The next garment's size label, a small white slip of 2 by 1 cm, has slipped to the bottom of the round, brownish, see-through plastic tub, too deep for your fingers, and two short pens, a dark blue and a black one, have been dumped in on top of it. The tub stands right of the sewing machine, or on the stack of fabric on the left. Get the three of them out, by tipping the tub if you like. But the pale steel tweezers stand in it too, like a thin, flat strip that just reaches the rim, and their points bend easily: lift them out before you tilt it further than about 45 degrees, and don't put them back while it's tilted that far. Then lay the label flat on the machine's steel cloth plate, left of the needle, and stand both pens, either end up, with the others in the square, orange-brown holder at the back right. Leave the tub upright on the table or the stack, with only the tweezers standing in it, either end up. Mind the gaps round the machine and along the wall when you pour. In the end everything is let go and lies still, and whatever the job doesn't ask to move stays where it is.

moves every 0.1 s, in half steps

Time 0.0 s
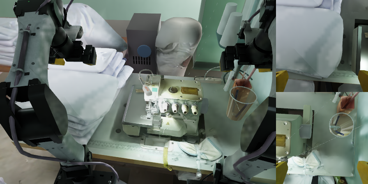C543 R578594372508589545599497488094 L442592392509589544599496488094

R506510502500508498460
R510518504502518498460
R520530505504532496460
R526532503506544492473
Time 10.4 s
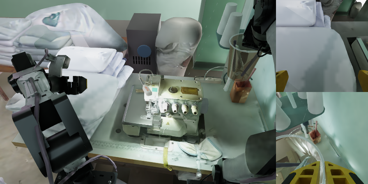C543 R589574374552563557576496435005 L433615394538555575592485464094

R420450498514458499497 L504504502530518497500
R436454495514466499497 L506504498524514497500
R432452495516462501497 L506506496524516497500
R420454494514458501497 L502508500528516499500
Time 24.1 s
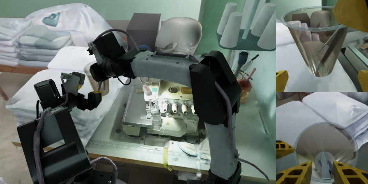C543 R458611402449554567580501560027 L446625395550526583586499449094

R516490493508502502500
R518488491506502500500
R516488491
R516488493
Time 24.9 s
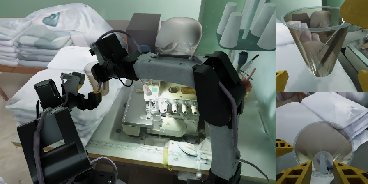C543 R459610401450552569580500559027 L446625395550526583586499449094

R504492498
R500494500
hold
hold
hold
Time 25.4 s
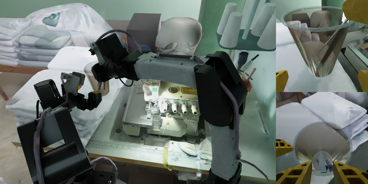C543 R460610401450552569581499559027 L446625395550526583586499449094

R498498500500500502473
R500498500500500502473
R500500500500500502493
R500500498498500500493
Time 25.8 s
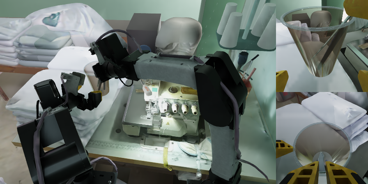C543 R460610401450551570581499559008 L446625395550526583586499449094

R500500498498500500493
hold
hold
hold
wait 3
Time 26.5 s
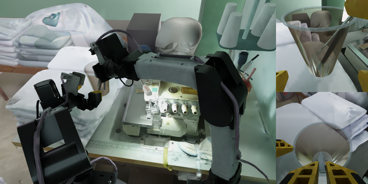C543 R460610401450552569581499559008 L446625395550526583586499449094

R498474500498500500493
R498450502494500498493
R498422500498500500493
R492402502504500508493
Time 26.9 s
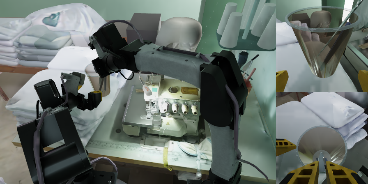C543 R461602399452556568581498559008 L446625395550526583586499449094

R494404500506500510493
R500408496509500512493 L502500508504500498500
R504404492513500513493 L507500518506500496500
R507398488515500513493 L509510520502500492500
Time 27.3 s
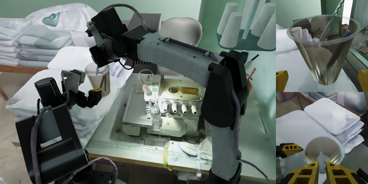C543 R462591398450553569580499559008 L446622398551521583585504447094

R515392479515500513493 L513522527499498488500
R523390475515502511493 L516526535501496486500
R527400475514502509493 L516534535497494482500
R519422485512502509493 L507536524491492482500
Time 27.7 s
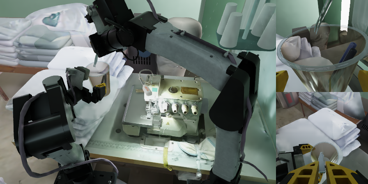C543 R465577393447547570580500560008 L450622404554513583583506445094

R519442485508502506493 L505534518491492482500
R519456485506502502493 L505528516495492486500
R517460483506504502493 L507530516493492486500
R517454485506504506493 L505530512491492488500
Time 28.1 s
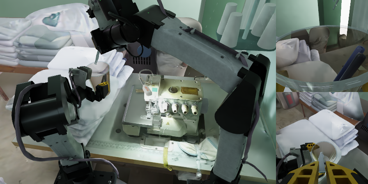C543 R467573390447547570580500560008 L452623408555508583583504445094

R518456489506504506493 L500526510492492490500
R516460493506504506493 L498522508494492492500
R512464495506504506493 L498520506496492494500
R510468496506502504493 L498518506496494494500
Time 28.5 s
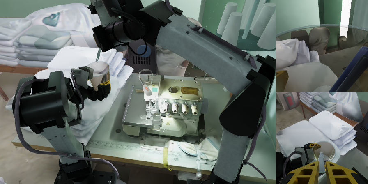C543 R470569387447546571580500560008 L453624410554506584584503445094

R510468496504502504493 L498520506494494494500
R510468496504504504493 L498518508496494494500
R506468498506504506493 L496514506496494494500
R504474502506504506493 L494514502494494494500
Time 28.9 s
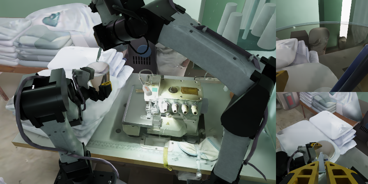C543 R471568386447546571580499560008 L454626411554506584584502445094

R504478504504504506493 L492510500496494496500
R502482506504504504493 L494508500496494498500
R502482506504502504493 L494510500496494498500
R502482506504502504493 L494510500496494498500
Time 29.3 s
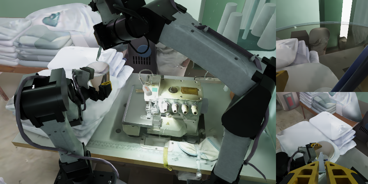C543 R471567385447545571580500560008 L454625411554505584584501446094

R502486506 L494510498496494498500
R502490506 L496510498496496498500
R500494506 L498508498
R500494504 L500506498
